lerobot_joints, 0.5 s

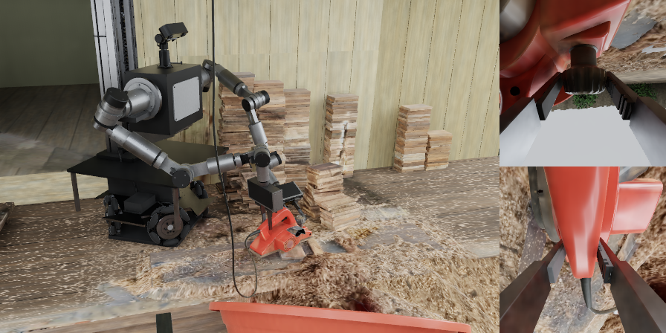R joints 146 -101 -108 -48 13 98 -33, 465 -107 138, 6 10 -99, 82 -57 -1, 29. L joints -155 -113 -66 -50 15 49 -18, 555 37 110, 71 -53 -47, 60 80 0, 44. Camera 942 -1615 951, -32 88 -34, 94 34 0
{"right_j1.pos": 145.9, "right_j2.pos": -101.5, "right_j3.pos": -107.6, "right_j4.pos": -47.9, "right_j5.pos": 12.6, "right_j6.pos": 98.5, "right_j7.pos": -33.2, "right_grip.pos": 32, "left_j1.pos": -154.7, "left_j2.pos": -112.7, "left_j3.pos": -66.2, "left_j4.pos": -50.3, "left_j5.pos": 15.1, "left_j6.pos": 48.7, "left_j7.pos": -18.1, "left_grip.pos": 48}

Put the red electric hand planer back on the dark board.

{"right_j1.pos": 141.5, "right_j2.pos": -101.2, "right_j3.pos": -106.2, "right_j4.pos": -55.6, "right_j5.pos": 8.8, "right_j6.pos": 104.1, "right_j7.pos": -29.9, "right_grip.pos": 0, "left_j1.pos": -154.5, "left_j2.pos": -114.1, "left_j3.pos": -65.6, "left_j4.pos": -49.9, "left_j5.pos": 18.2, "left_j6.pos": 48.9, "left_j7.pos": -18.8, "left_grip.pos": 0}
